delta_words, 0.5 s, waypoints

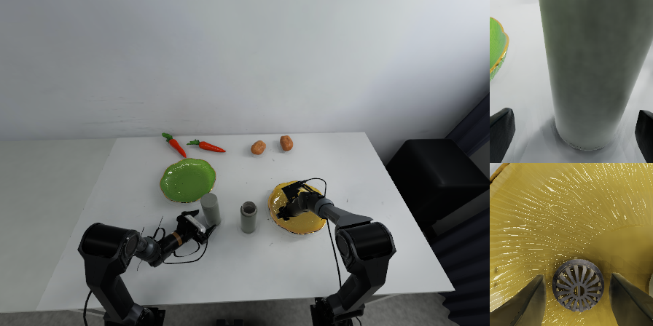R 180 831 425, -15 94 29, 89 1 45, 48. L -154 810 378, 59 39 70, 76 0 -65, 90. Camera 854, 0 77 64, 100 0 0

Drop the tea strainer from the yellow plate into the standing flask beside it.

R right 0 tipaway 0 close 1 L right 2 near 6 cw 1 open 2
